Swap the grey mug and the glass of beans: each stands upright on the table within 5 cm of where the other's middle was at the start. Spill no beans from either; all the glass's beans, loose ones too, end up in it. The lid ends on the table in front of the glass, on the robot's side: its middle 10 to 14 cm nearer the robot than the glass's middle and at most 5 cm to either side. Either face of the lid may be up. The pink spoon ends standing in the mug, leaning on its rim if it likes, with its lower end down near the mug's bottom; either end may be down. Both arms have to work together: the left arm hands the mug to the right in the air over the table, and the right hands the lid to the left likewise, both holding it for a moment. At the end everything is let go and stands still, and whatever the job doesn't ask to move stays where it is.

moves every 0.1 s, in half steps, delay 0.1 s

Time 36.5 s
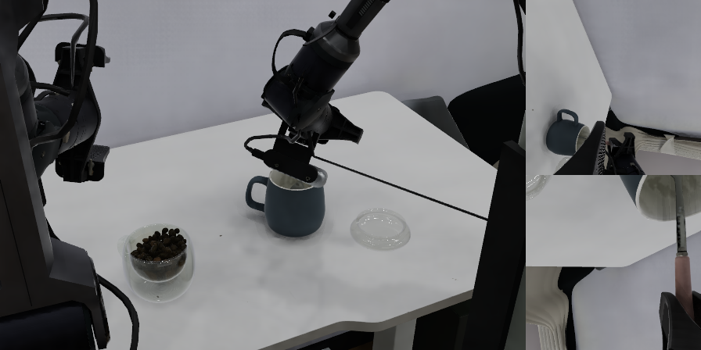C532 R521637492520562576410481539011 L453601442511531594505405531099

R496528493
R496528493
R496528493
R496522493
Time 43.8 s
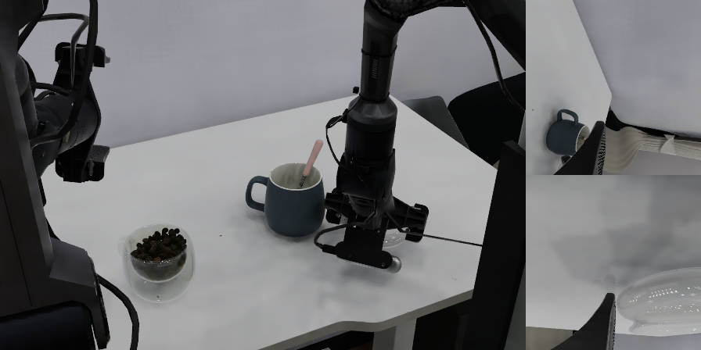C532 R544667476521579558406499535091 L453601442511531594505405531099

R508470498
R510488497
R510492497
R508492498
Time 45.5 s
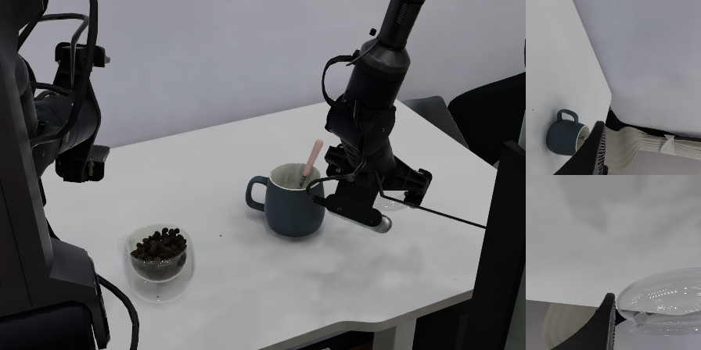C532 R543650473526582551416493554091 L453601442511531594505405531099

R452430473480532529490
R449434472476530531490
R449440472475528533490
R450442474473526534490
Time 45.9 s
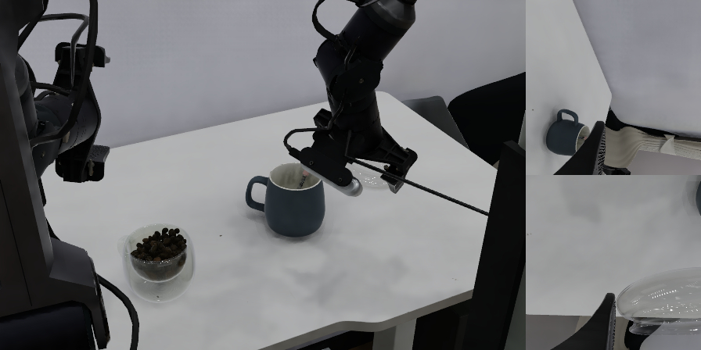C532 R536640468521590539427488567091 L453601442511531594505405531099

R448444475471524534490
R446446475470522537490
R444446476470520537490 L508498498
R442446476470518539490 L513498494500502500500
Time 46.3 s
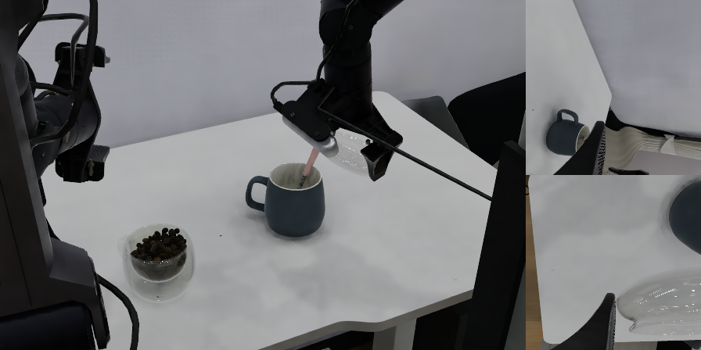C532 R528631462507598519441489580091 L453601442511531594505405531099

R440448477470516539490 L535494478501508497500
R438448478470516539490 L559488467505514496500
R452462486479510528490 L552486471505512496500
R452460486478510530490 L558482471506516494500
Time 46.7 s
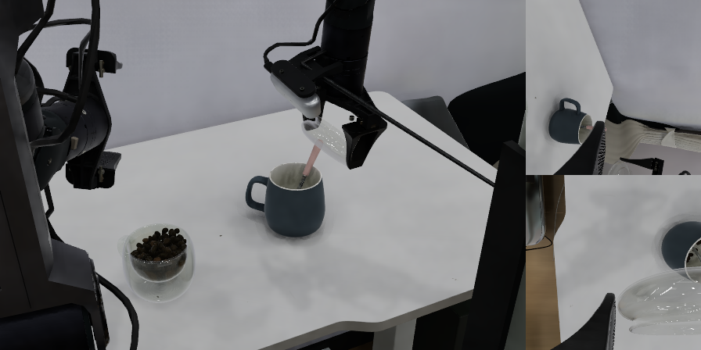C532 R521625457492600504450493586091 L458602439515532594505405531099

R446456483475510533490 L564480469506518494500
R437448480470510539490 L576480468508520491500
R433444479469510541490 L578482467508522491500
R433446481469508541490 L571484473506522492500
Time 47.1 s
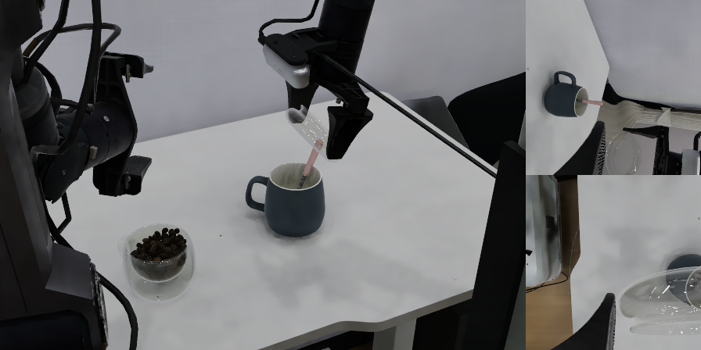C532 R513618452474596487456501590091 L470600433527529592505404529099

R435448481469508541490 L563482480505520490500
R438450482467508542490 L559484488503518491500
R440454483466510540490 L558486490503518491500
R443458486466510540490 L551490496501518491500
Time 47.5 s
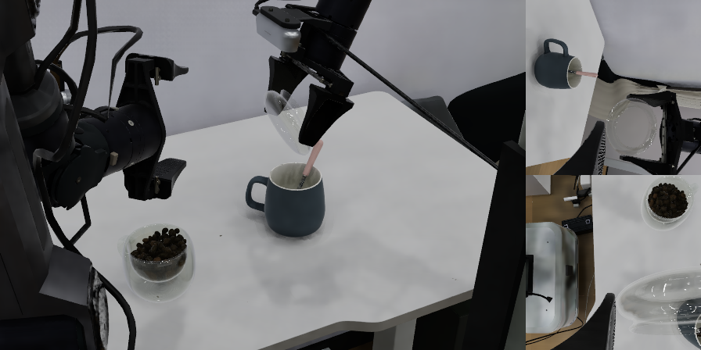C532 R505611448457586472458508591091 L478599431537527589504404527099

R452468488469510535490 L541492504501514491500
R467482494476506524490 L530494507500510494500
R473488494479506521490 L525492513501508496500
R475492495481506521490 L520492517501506496500
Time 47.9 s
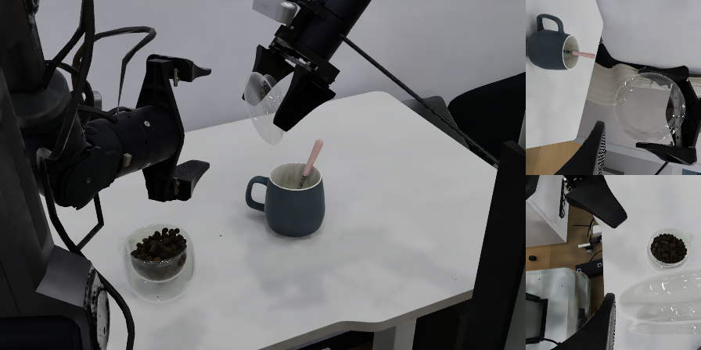C532 R497605445440570461460516590091 L484599430544526586503404528099

R476494497481506521490 L517494515501504496500
R479496500484506516490 L513496515
R482494502486506515490 L509494510
R481494500486508515490 L505492509
